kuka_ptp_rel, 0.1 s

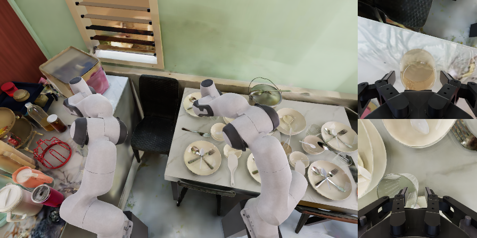R joints 38 38 -24 -103 4 137 135, 636 -232 24, 5 -19 -98, -27 94 -20, 34. L joints -21 50 46 -88 -40 121 80, 679 554 49, 0 0 -100, -100 0 0, 85. Camera -172 43 1152, 57 -4 -82, -9 -100 -1

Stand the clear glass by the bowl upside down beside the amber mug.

R: PTP_REL {A1 0.03, A2 -0.02, A3 -0.01, A4 -0.05, A5 -0.02, A6 0.04, A7 0.04}
R: GRIP(31.0)
L: PTP_REL {A1 -0.16, A2 -1.53, A3 0.20, A4 -0.23, A5 0.48, A6 -1.13, A7 -0.06}
